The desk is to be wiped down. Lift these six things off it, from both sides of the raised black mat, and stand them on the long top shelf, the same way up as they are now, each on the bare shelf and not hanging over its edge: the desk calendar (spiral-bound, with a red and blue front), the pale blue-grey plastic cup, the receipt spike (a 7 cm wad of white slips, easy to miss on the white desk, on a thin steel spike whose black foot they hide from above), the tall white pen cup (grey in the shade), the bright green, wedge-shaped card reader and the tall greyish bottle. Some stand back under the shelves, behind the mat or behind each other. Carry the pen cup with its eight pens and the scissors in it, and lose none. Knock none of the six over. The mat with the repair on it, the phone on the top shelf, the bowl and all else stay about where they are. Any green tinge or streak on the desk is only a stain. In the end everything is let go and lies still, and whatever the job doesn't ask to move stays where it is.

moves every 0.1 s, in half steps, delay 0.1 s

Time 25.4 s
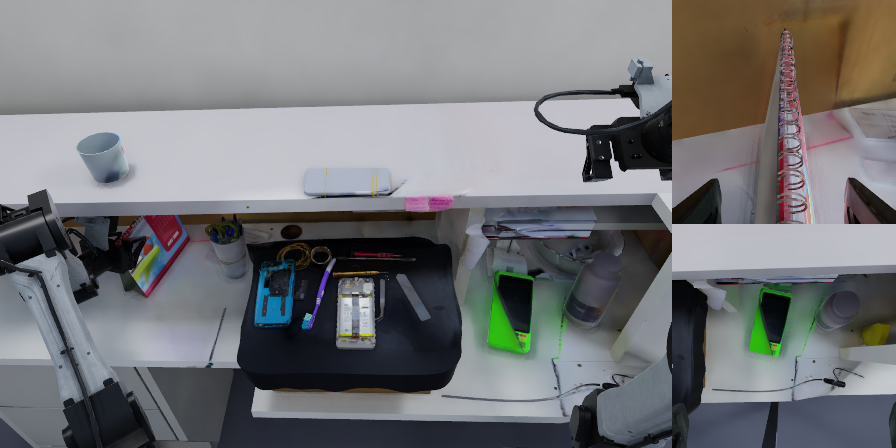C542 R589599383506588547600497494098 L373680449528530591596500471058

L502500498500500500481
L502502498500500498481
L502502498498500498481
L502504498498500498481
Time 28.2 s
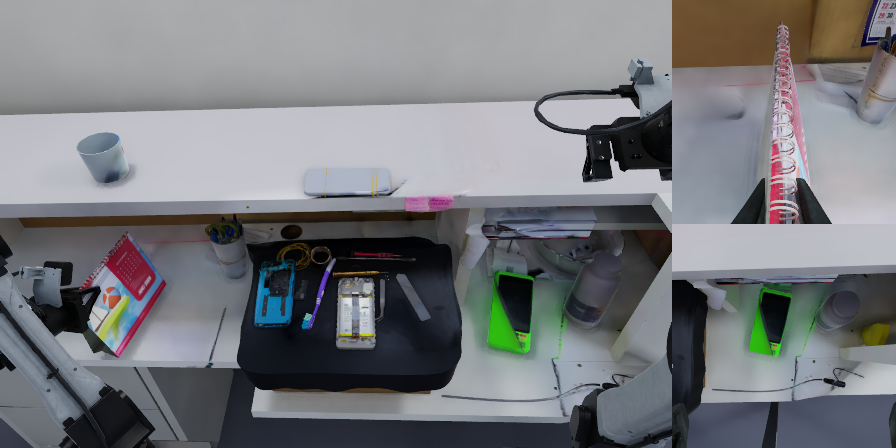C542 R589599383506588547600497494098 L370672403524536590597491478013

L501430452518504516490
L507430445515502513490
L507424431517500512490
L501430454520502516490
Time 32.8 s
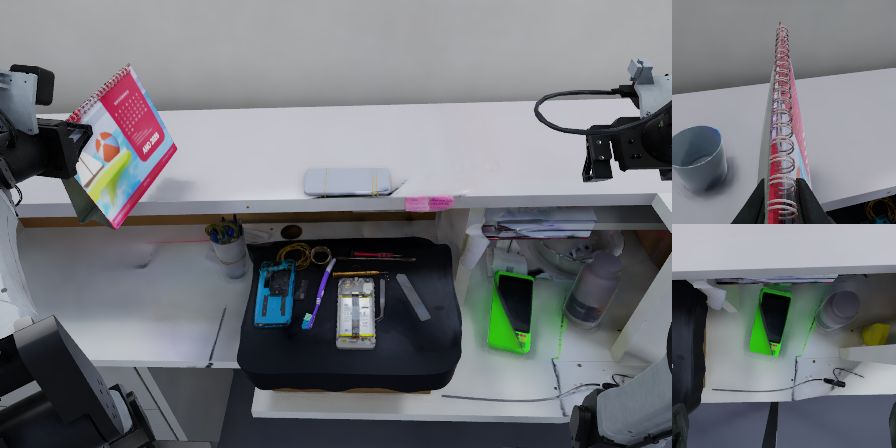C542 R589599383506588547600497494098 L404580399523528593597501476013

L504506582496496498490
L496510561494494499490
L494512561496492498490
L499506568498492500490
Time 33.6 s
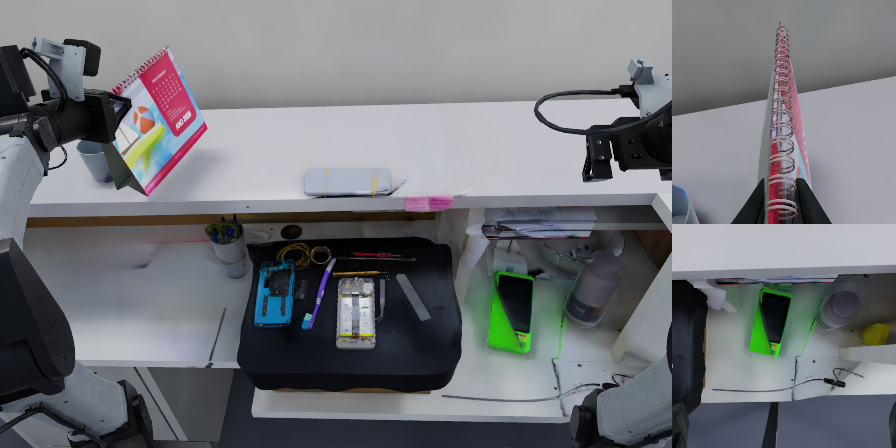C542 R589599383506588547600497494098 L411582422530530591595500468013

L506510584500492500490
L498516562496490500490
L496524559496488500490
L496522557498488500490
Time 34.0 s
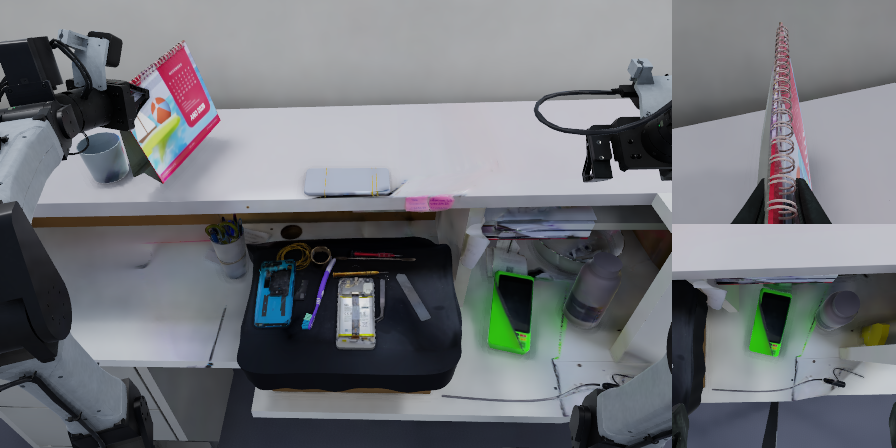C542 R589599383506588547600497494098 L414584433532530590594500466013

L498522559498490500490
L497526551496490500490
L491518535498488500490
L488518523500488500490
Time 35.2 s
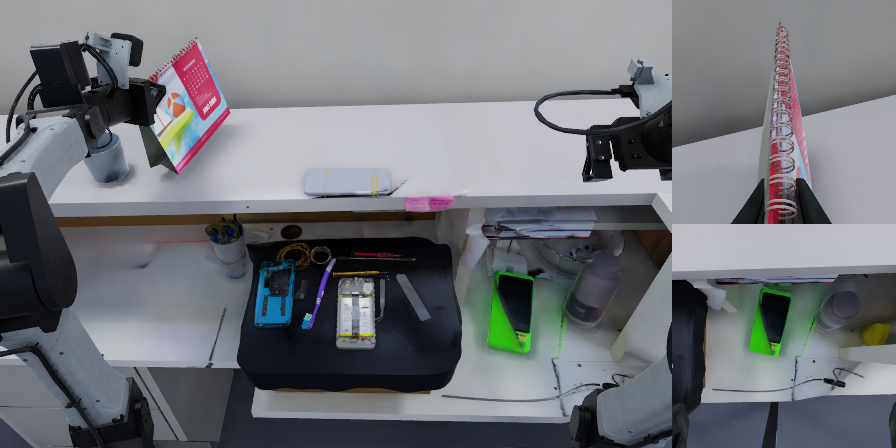C542 R589599383506588547600497494098 L417588444532526591594502466013

L487548507490490499490
L486544505490490499490
L486542503490488499490
L486544503490488499490
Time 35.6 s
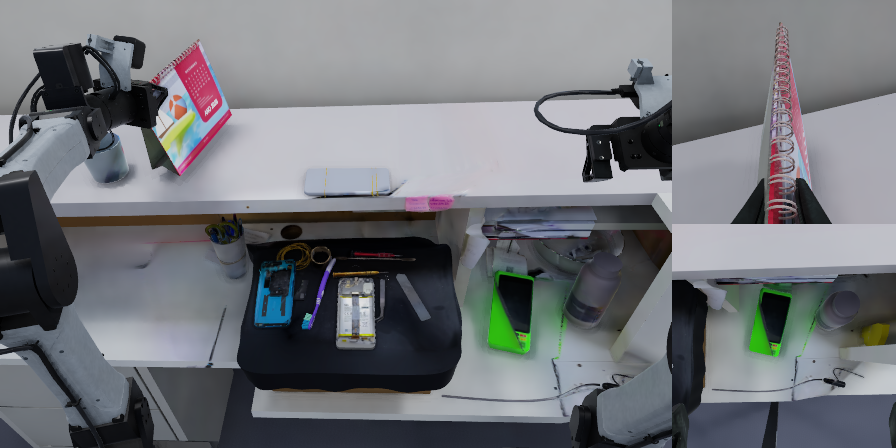C542 R589599383506588547600497494098 L417589444532526591594502466013

L486544503490490499490
L488534503492492499490
L492518503496494500490
L494508501
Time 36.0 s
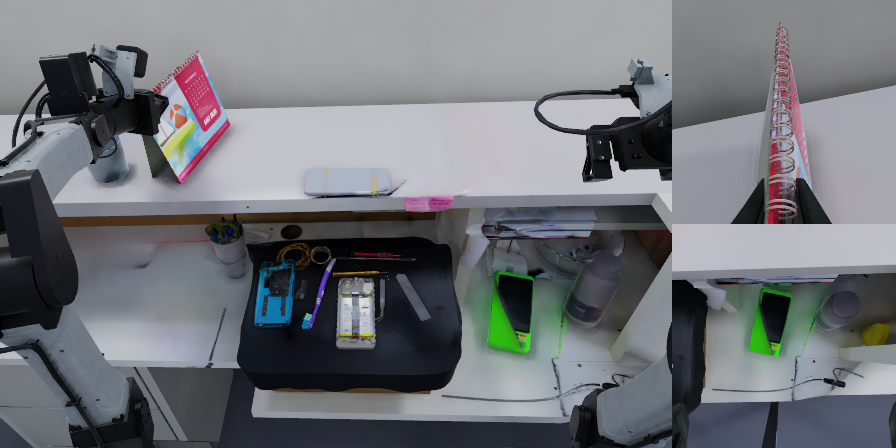C542 R589599383506588547600497494098 L416594445529530591595501469013

L498502500
hold
hold
L502500498500500500540
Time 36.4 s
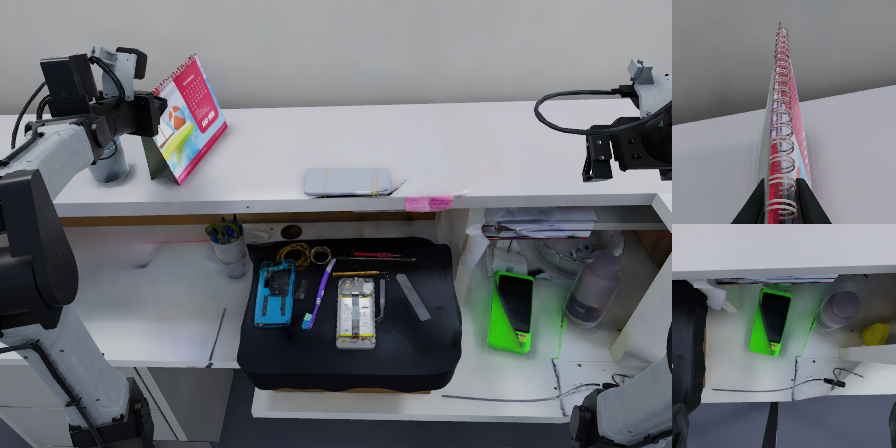C542 R589599383506588547600497494098 L415595445528530591596501471013

L502500498500500500540
L493494473498500498540
L487488449498500498540
L480476424500500500538
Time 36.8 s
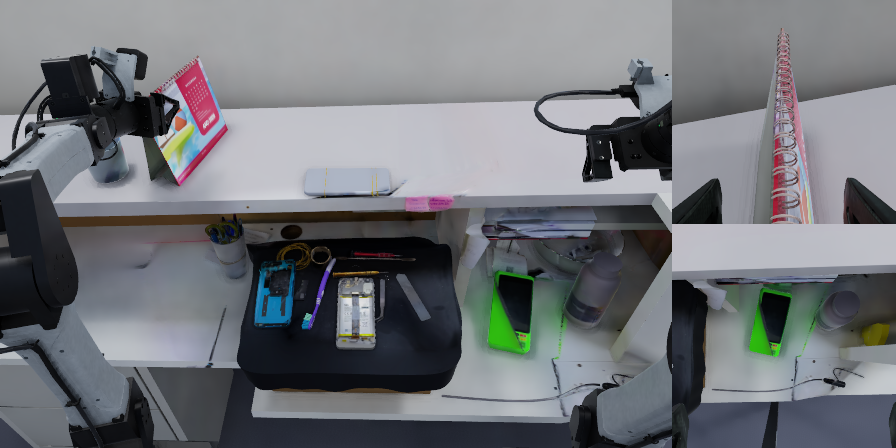C542 R589599383506588547600497494098 L415595444528531591596500470070

L473458412504502502518
L473456412506504501500
L477470412504506502500
L479486410502508502500
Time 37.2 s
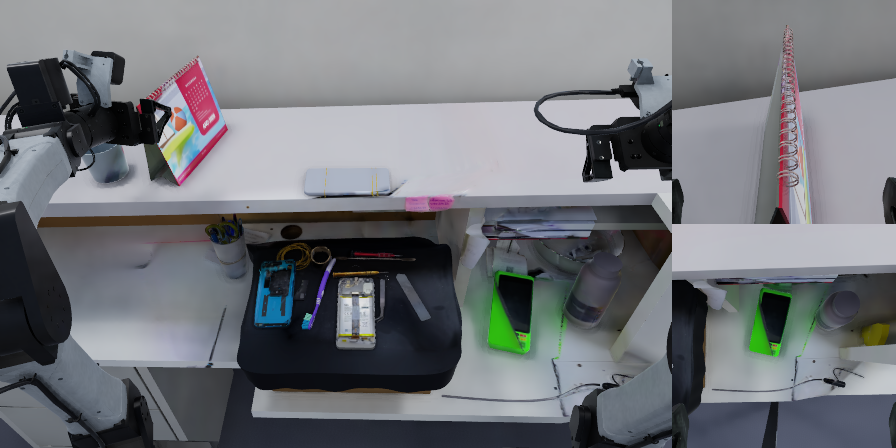C542 R589599383506588547600497494098 L411591431526531591596499473098

L490492437502508502500
L490514445504514504500
L488540445502516502500
L487542453500514502500
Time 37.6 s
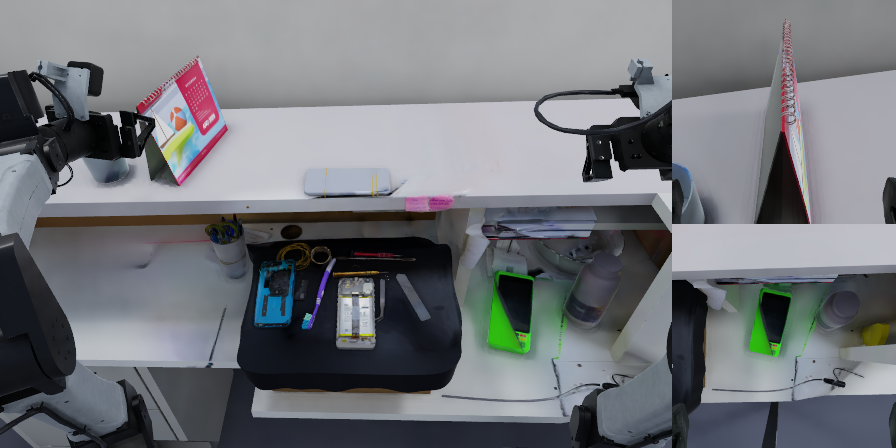C542 R589599383506588547600497494098 L407592421528531591596498472098

L493540454504518504500
L495544454506520503500
L491558449504520504500
L500538462504518502500
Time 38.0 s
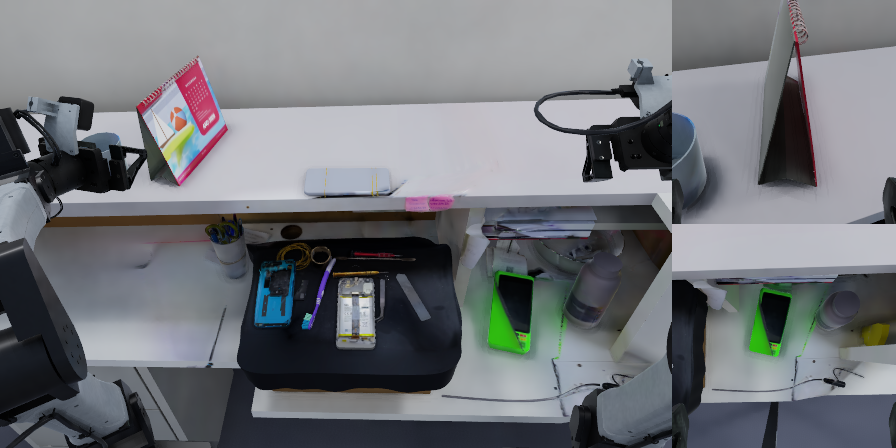C542 R589599383506588547600497494098 L403602415532532589595497468098

L502536464506518503500
L500542460508518503500
L493562454506518501500
L499542466506516501500
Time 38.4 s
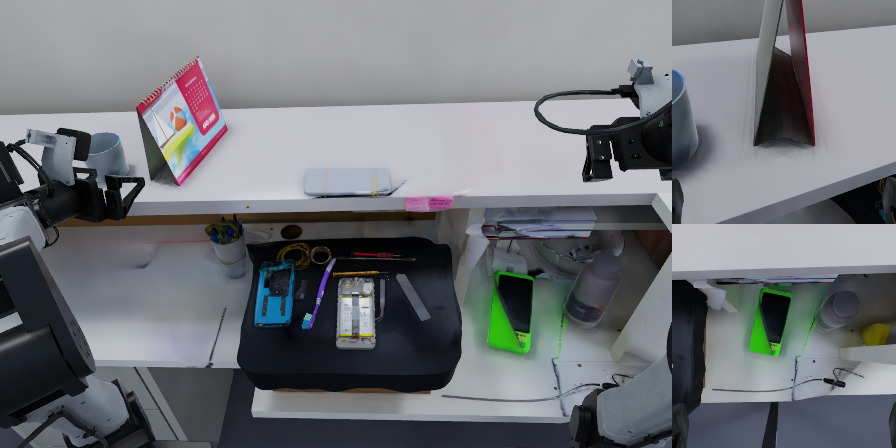C542 R589599383506588547600497494098 L402611410536531588593496463098

L501542470508516501500
L499556470506518499500
L494580464502518496500
L499556474504514498500
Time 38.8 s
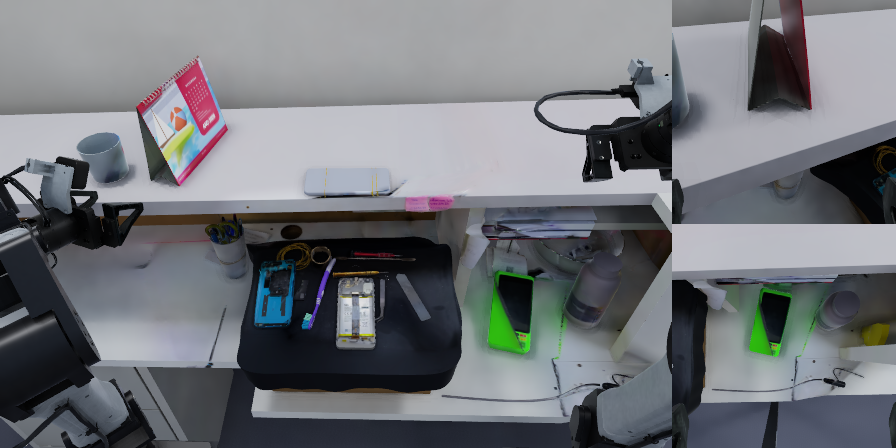C542 R589599383506588547600497494098 L400620405541530586591496459098

L502550480508516499500
L503556486508518499500
L498580484504518496500
L502556484504514496500
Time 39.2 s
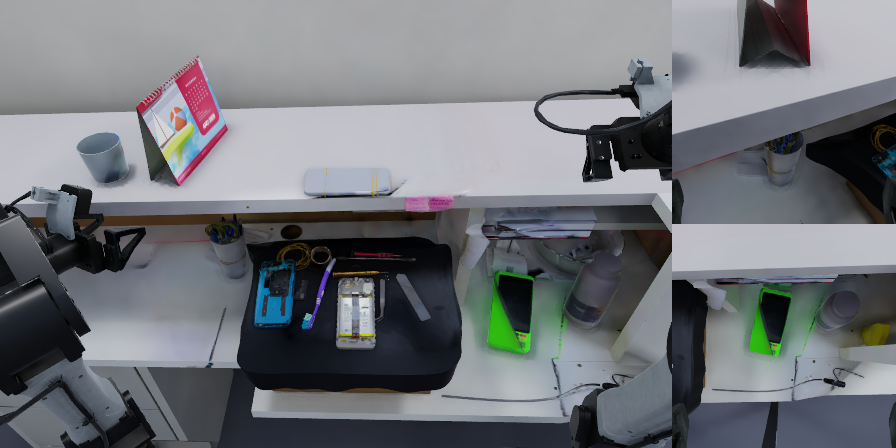C542 R589599383506588547600497494098 L399631404546529584588495454098

L503552494508516499500
L502556504512518499500
L503576506508520495500
L507580509505522493500
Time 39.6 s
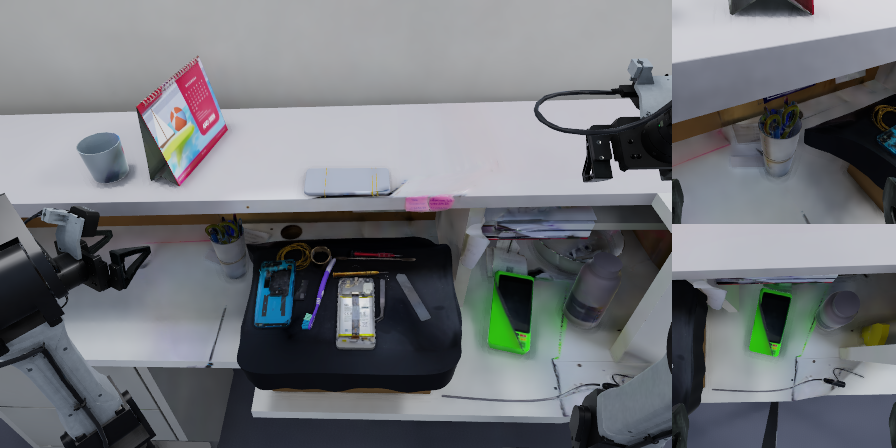C542 R589599383506588547600497494098 L398643405551528581585495448098

L508572519508524497500
L505560528512524501500
L502548542519524504500
L505546548521524504500
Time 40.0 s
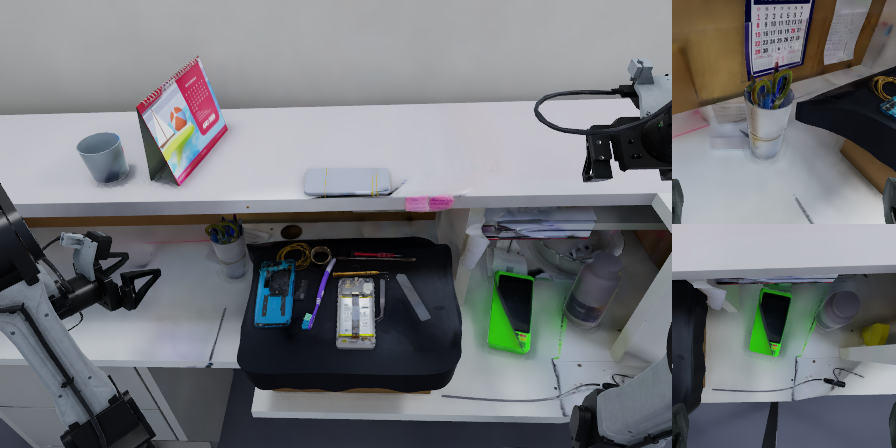C542 R589599383506588547600497494098 L399658408558528576581490442098

L509552549516524500500
L513550553514524499500
L514546559514524499500
L516542563514522499500
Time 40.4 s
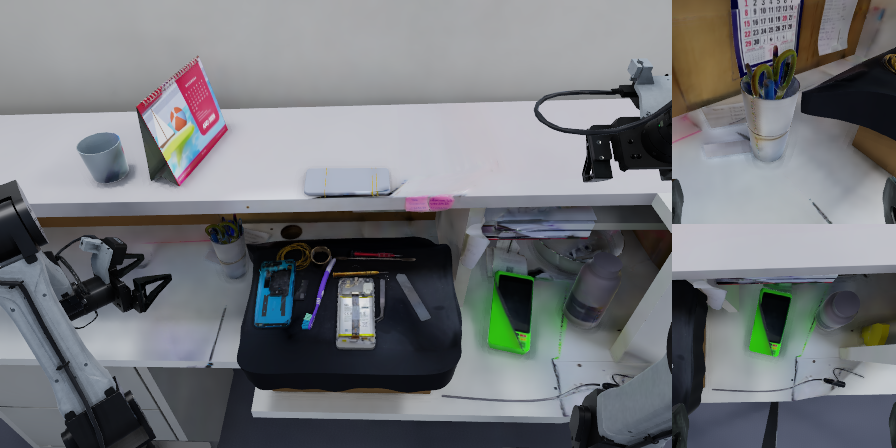C542 R589599383506588547600497494098 L400668415564525572575494435098

L510524541514516499500
L514520543510516497500
L518518555506518495500
L521522564506520495500
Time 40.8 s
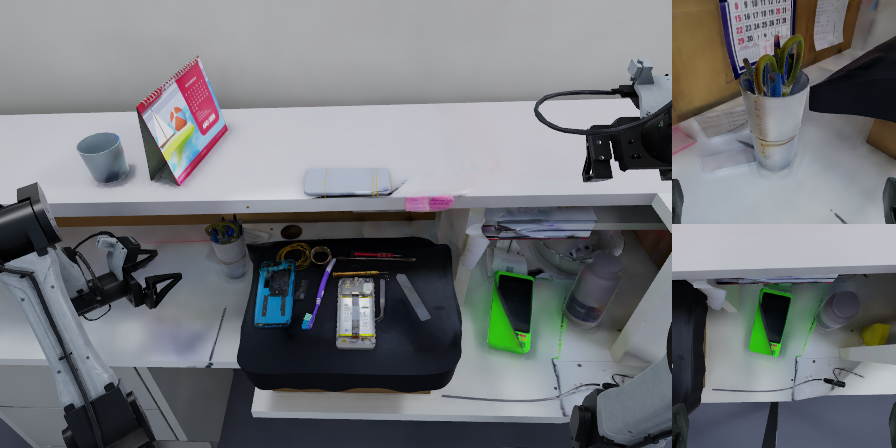C542 R589599383506588547600497494098 L402676425570523567569499428098

L521518546504516496500
L522514534501512494500
L523508528501508494500
L523506528501508494500
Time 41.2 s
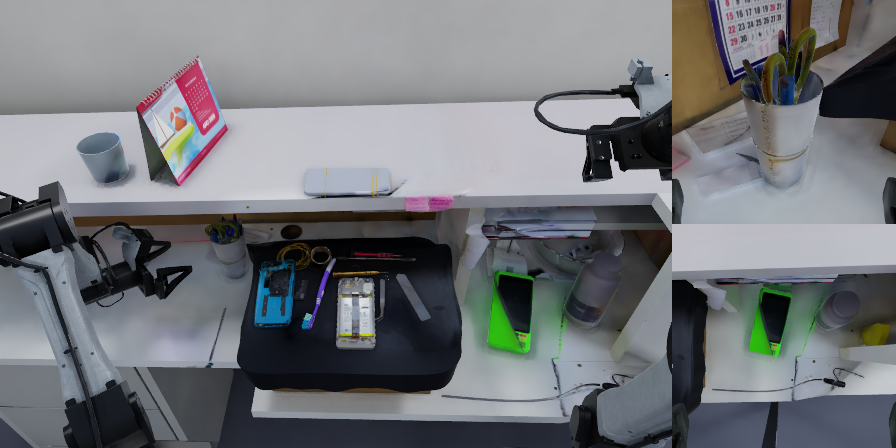C542 R589599383506588547600497494098 L406679433574522563564502423098

L521508524497506494500
L514508521495504494500
L510508519
L508508519
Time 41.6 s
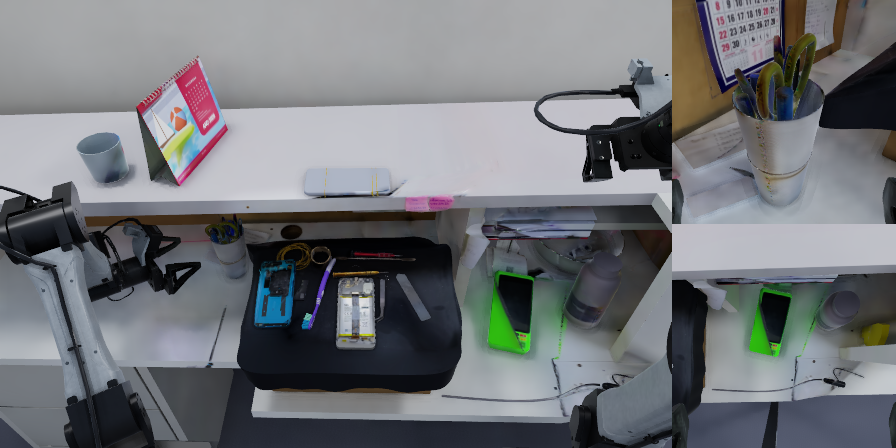C542 R589599383506588547600497494098 L410679436577521561562501422098

L508510519
L508510519498502498500
L506508518
L501506514
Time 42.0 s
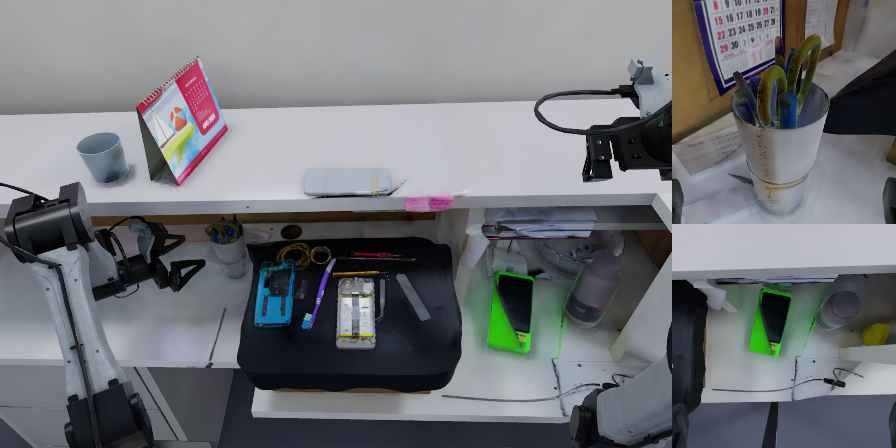C542 R589599383506588547600497494098 L411680439577521560562501421098

L499506508
L497508506
L497508506
L497508506
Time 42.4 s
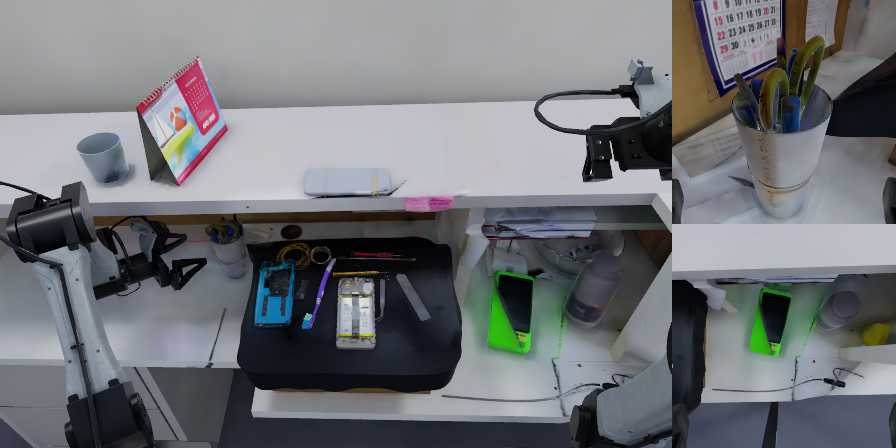C542 R589599383506588547600497494098 L412680439577521560562500421098

L498504502
hold
hold
hold
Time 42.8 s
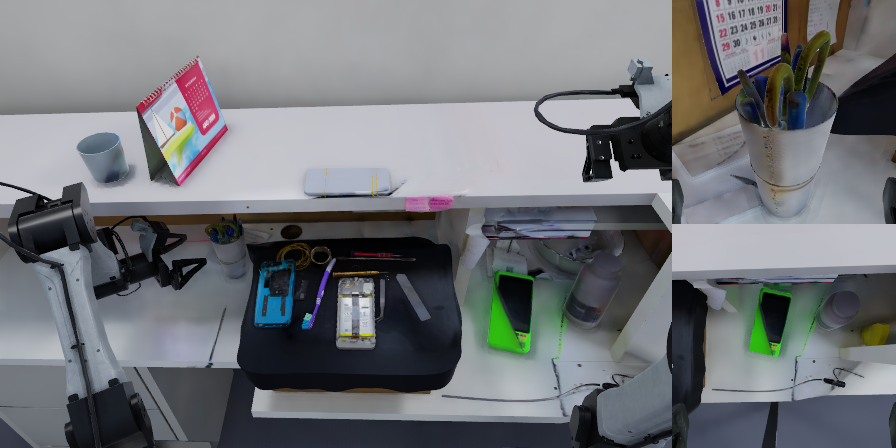C542 R589599383506588547600497494098 L411681440577521560562500421098

hold
hold
L523504514
L545510530
L560516540
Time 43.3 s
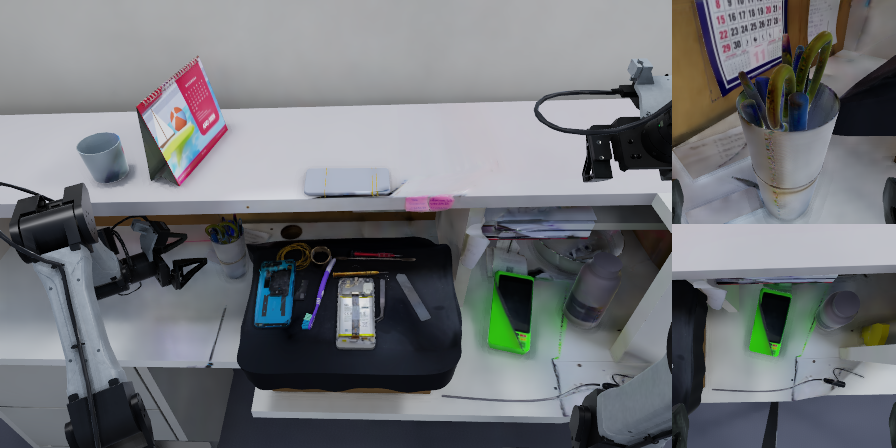C542 R589599383506588547600497494098 L413681441577520560561502421098

L556518539494498497500
L540516536492494497500
L517510526494492499500
L513506525496492500500
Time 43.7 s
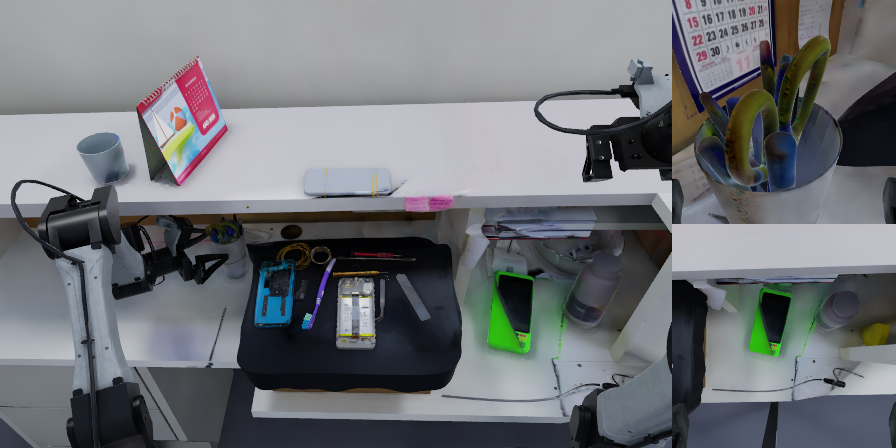C542 R589599383506588547600497494098 L423684446579520558559501419098

L513504525498494502500
L517504524
L516504520
L512506517
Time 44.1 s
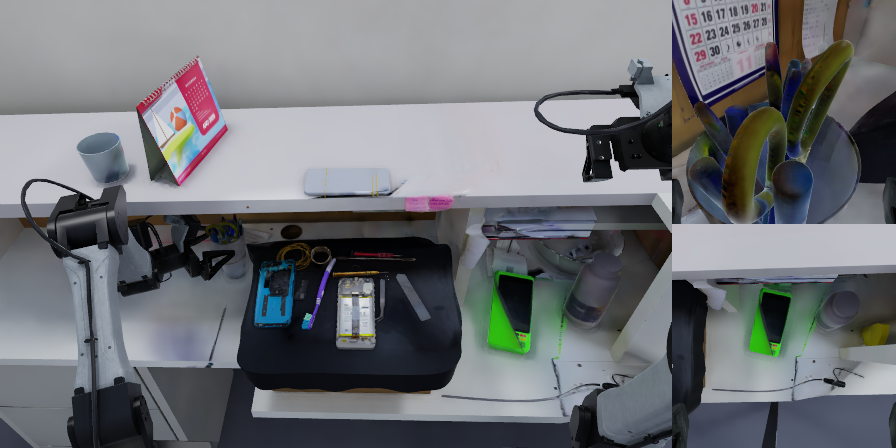C542 R589599383506588547600497494098 L426684449579520558559499419098

L508504517
L510504517
L512502519
L508502515
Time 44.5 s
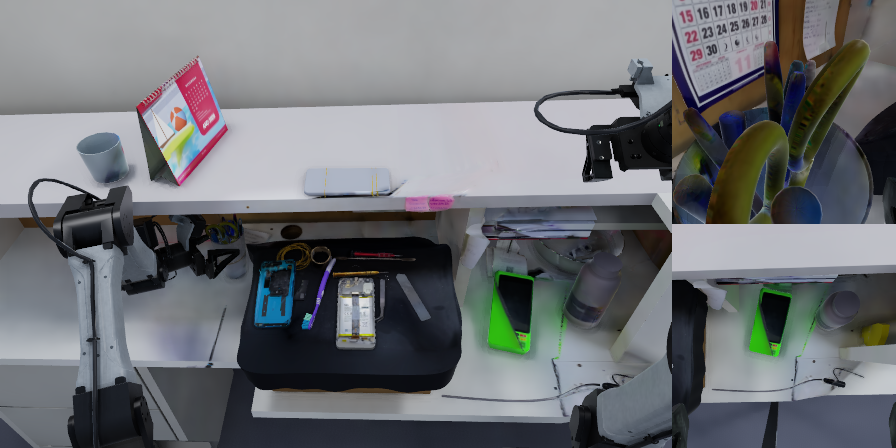C542 R589599383506588547600497494098 L428685451579521558559499419098

L501500512
L497500508
L497500508
L497500506
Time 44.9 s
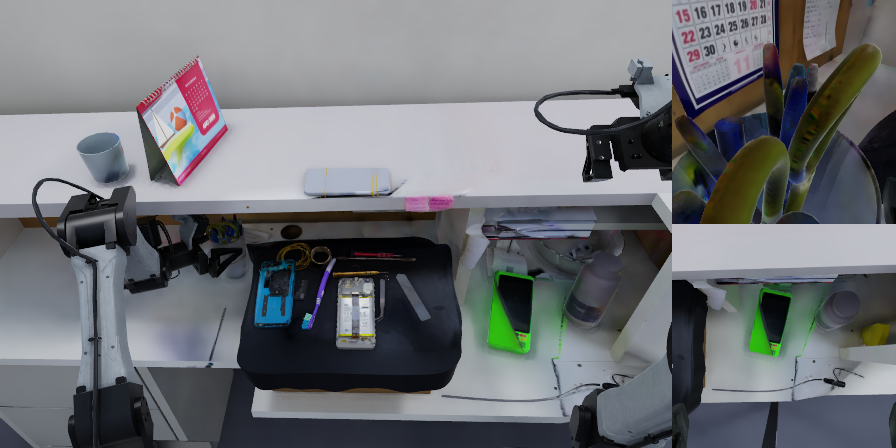C542 R589599383506588547600497494098 L429685452579521558559499420098

L497500506
L498500504
hold
hold
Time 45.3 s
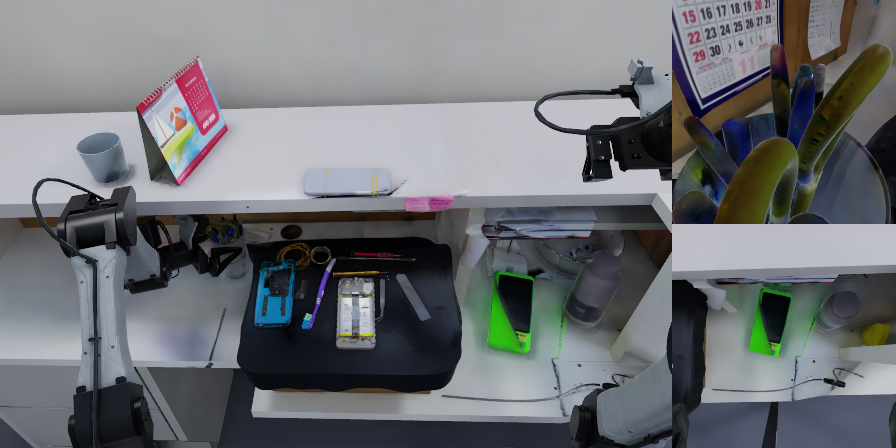C542 R589599383506588547600497494098 L428685452578521559561500420098

hold
hold
hold
L500500500500500498495
L500500498500500498495
